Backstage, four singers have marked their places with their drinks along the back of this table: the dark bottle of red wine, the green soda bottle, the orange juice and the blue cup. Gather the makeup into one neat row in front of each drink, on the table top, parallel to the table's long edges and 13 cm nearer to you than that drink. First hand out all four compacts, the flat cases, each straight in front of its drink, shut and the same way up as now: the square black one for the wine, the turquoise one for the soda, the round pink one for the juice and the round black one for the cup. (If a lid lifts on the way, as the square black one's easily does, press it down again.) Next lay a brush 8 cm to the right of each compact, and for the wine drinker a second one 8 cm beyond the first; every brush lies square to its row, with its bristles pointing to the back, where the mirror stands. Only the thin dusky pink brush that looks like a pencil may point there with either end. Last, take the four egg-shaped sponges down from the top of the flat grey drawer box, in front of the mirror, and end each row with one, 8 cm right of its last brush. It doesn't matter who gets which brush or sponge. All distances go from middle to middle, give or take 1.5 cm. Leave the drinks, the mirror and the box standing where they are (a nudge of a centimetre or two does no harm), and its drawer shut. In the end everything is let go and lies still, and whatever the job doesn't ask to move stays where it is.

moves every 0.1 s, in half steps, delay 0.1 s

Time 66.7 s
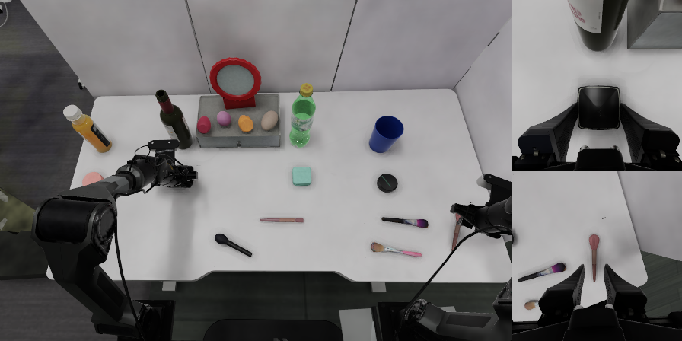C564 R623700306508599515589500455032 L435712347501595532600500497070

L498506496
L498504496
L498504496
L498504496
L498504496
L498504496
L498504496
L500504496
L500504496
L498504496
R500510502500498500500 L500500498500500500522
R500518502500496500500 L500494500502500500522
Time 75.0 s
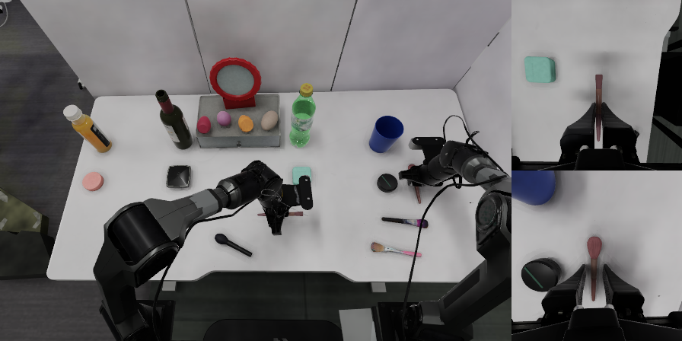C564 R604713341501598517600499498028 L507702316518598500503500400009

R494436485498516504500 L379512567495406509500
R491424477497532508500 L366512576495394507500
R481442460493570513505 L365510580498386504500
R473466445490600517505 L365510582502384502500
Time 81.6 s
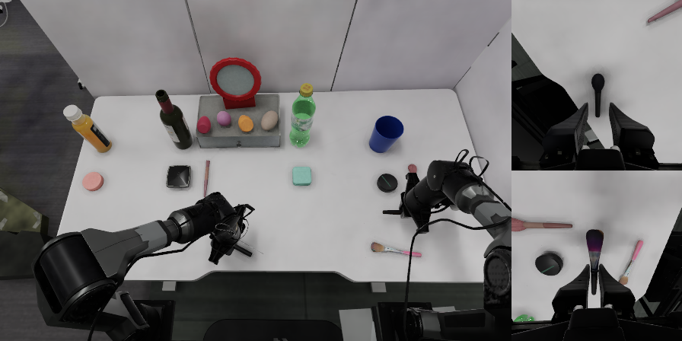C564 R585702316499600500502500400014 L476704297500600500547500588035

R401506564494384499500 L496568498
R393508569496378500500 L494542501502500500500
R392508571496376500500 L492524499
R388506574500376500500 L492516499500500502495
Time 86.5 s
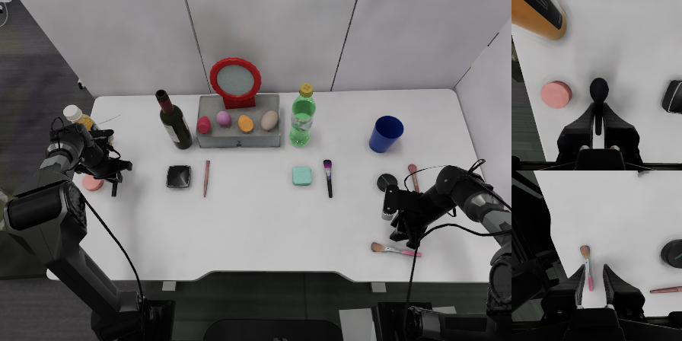C564 R578700300474595485530522593029 L391706344500600500600500501013

R522496461518482514500 L495550509
R506496483511492507500 L499534506
R497496494505498505500 L500524502
R494498497 L502518498
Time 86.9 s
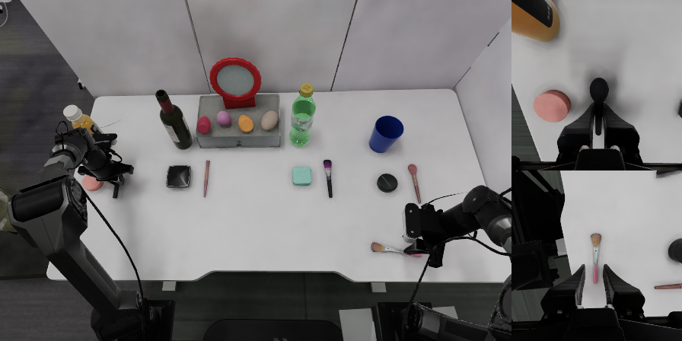C564 R583699293469595491519516597029 L390712346500600500600500497013

R492498497 L504516498
R492498497 L504516498
R492498497 L502512498
R494498499 L502508498
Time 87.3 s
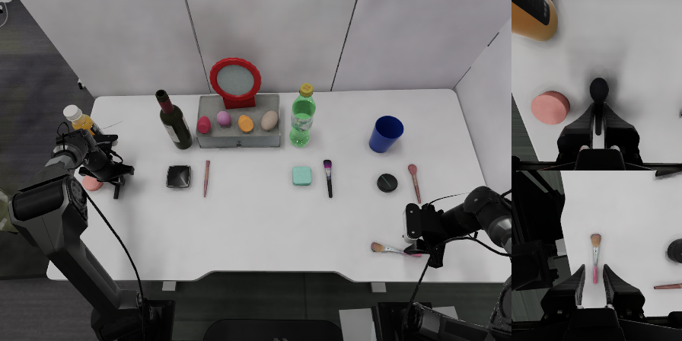C564 R583699293468594491519515597029 L390713345500600500600500497013

R496498498
R498500498
hold
hold
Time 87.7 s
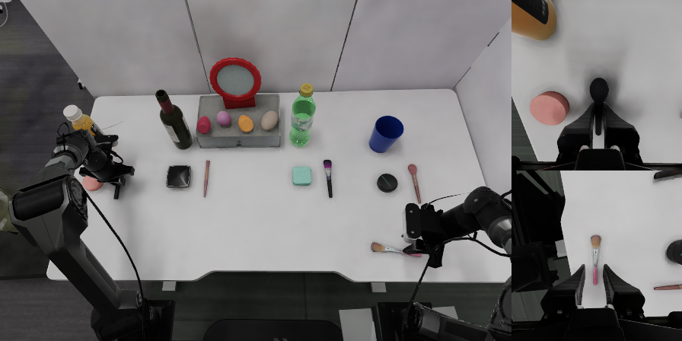C564 R582699293468594492519515597029 L390714345500600500600500497013

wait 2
R498510496 L500500500502500500516
R497520494 L500500500502500500516
R496546496 L502484500500500498510
R496570502 L506470497
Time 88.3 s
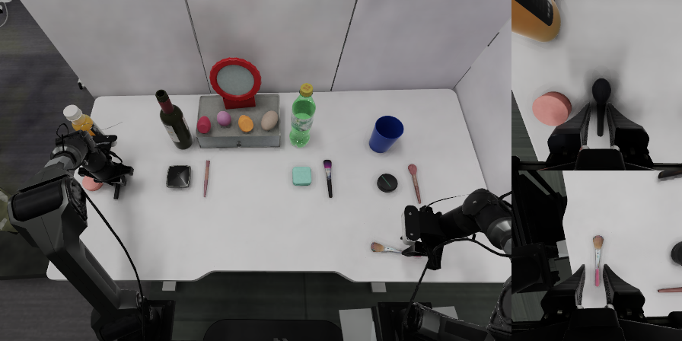C564 R582701292467594491519516597029 L389714346499600502600501497028

R497570506 L518436498502502498500
R499560506 L526402501508506497500
R499536508 L557384509522514497539
R501518506 L584386512534520494539
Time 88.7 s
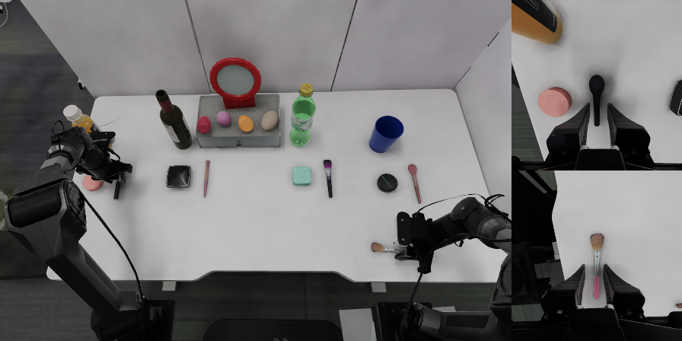C564 R581711292466594491520516597029 L392706345501600504600499496036

R500508504504498498495 L610390513543526493524
R500506502502498498495 L619390518550530494506
R500506502502498498492 L623386522556532495500
R500504504502498498494 L623384522558532495500
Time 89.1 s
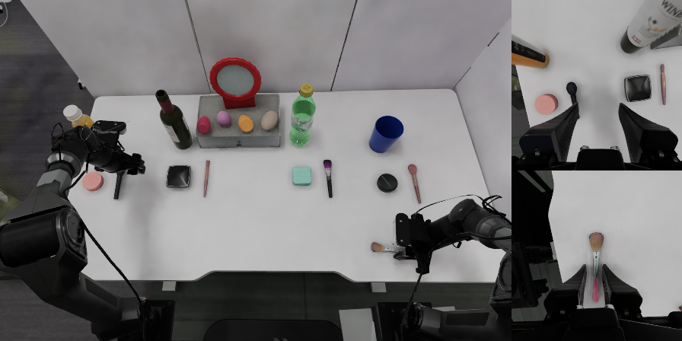C564 R581712292467594492520516597023 L409690347507597525598498481068

R500504504500498498492 L617388520556530493500
R498504502500500500492 L609394517552526494500
R500502500500500500492 L580416513540520495500
R500500502500500500494 L554438510528514497500
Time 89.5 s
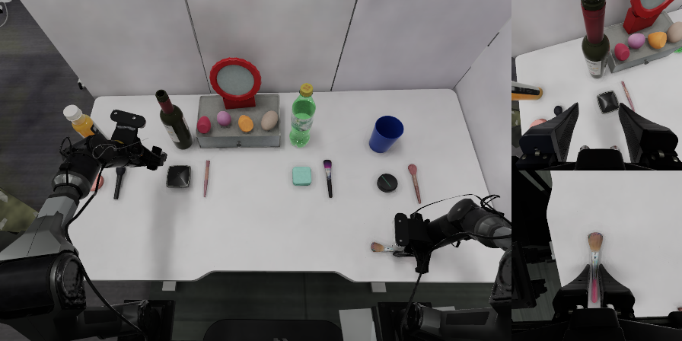C564 R581712292467594492519515597012 L428675350516585549594502465068

R500490500500500500495 L527458507516508498500
R502480500500500500495 L515470504510504499500
R504456500500500500495 L508476503506502499500
R508436501498500500495 L506476501506500499500
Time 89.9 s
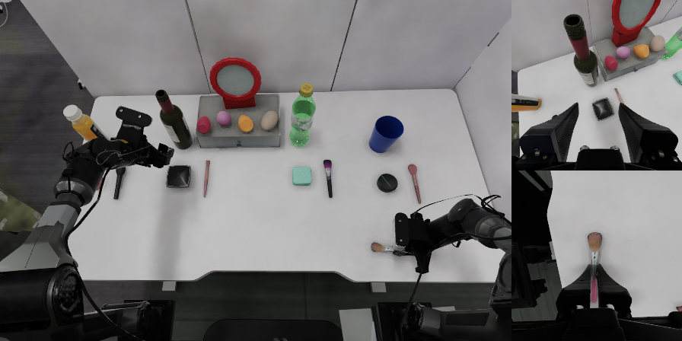C564 R581711292467594492519515597008 L432672351519582555592504462068

R508438501498500500506 L506478501
R508450499 L504478502
R506470497 L502482502
R506484497 L502488502
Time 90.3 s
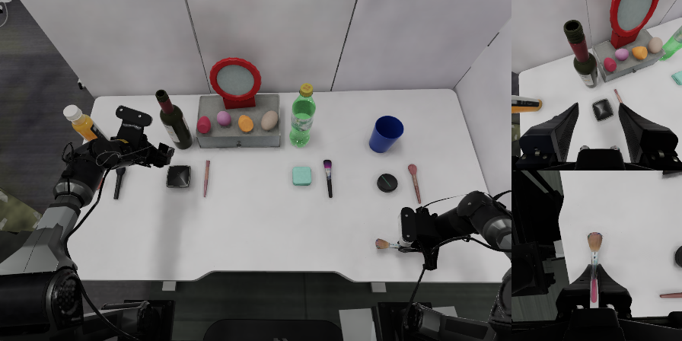C564 R581703293467594491517515597009 L433670350519581556592505461068

R506490499 L502492502
R506492501 L500492502
R506492501 L500494502
R506492501 L500496502
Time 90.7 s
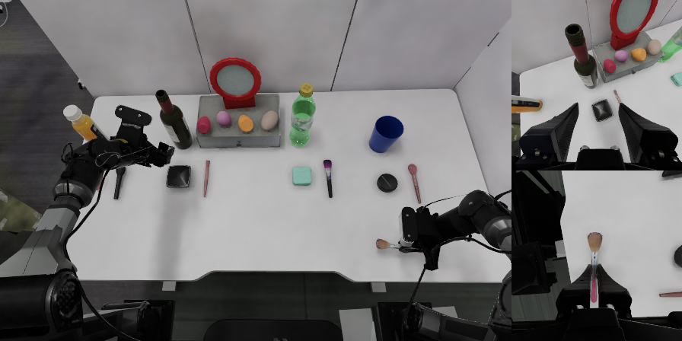C564 R581702293467594491518515597009 L433669351519580557592505462068

R504494500
R502496500
hold
hold
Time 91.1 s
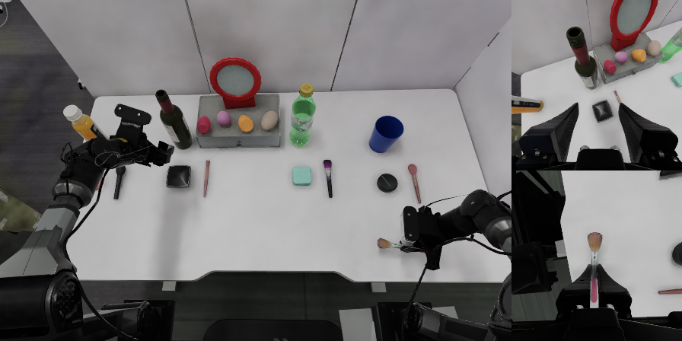C564 R582701293467594491518515597009 L433669351519580557592505462068

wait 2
R491500505498498498500
R479500511496496496500
R441500527489492489500
R406502541482488482500
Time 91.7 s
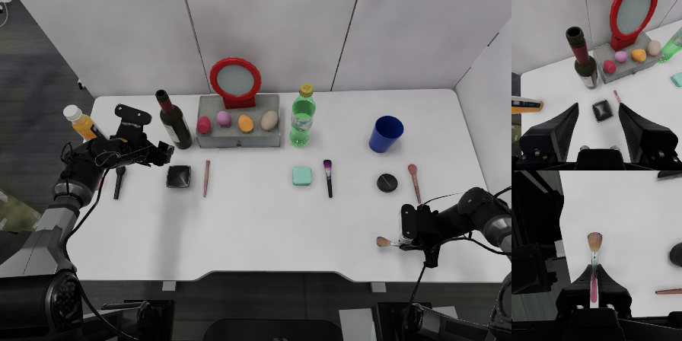C564 R580701294469595490518516597009 L433669351519580557592505462068

R376504555481496474500
R362506561484506470500
R354506564492520469500
R355504566498530470500
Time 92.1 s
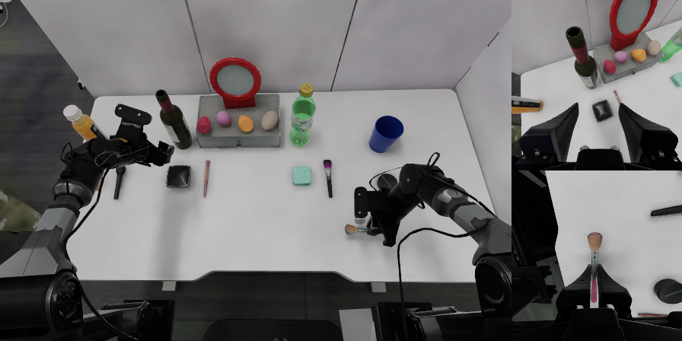C564 R560701304483597482518521596009 L433669351519580557592505462068

R355504566505542473500
R355504566511552475500
R353506566516560480500
R353506568520566485500
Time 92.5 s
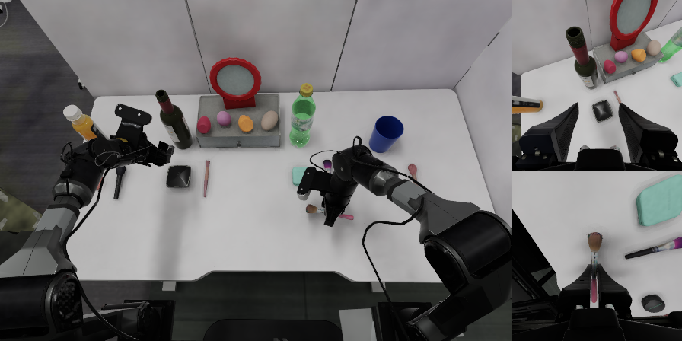C564 R535701316494599488543513589009 L433669351519580557592505462068

R353504568521572493500
R353504568524576499500
R353502568525582507500
R351502568526584513500
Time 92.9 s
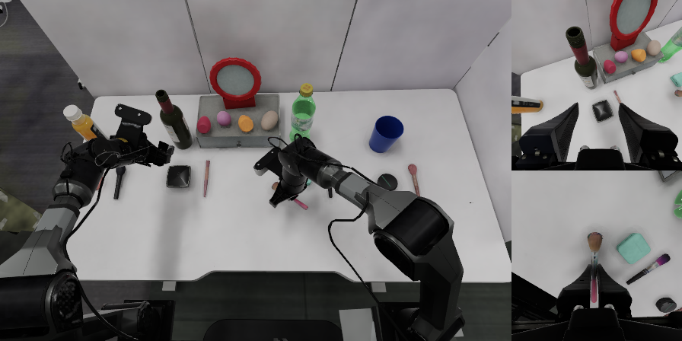C564 R511701329496600503576501565009 L433669351519580557592505462068

R351502568525588521500
R351502568525588527500
R370510558522578532500
R389520547518568532500
